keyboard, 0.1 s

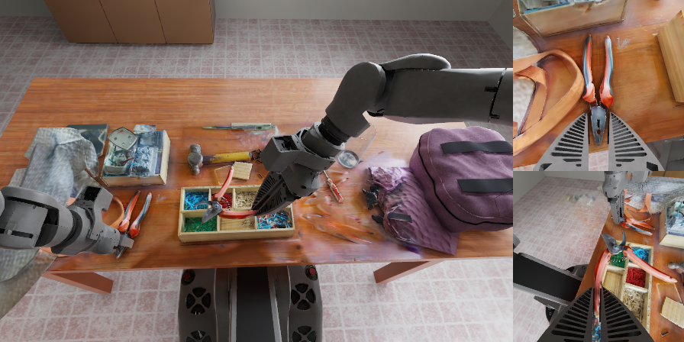R 25 576 248, -49 84 -24, -33 8 94, 9. L -326 720 211, 2 98 18, 99 0 -14, 34. Camera 742, 3 85 52, 100 -3 0

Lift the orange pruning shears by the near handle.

R> d8 f1 s2 q2 l2 x9
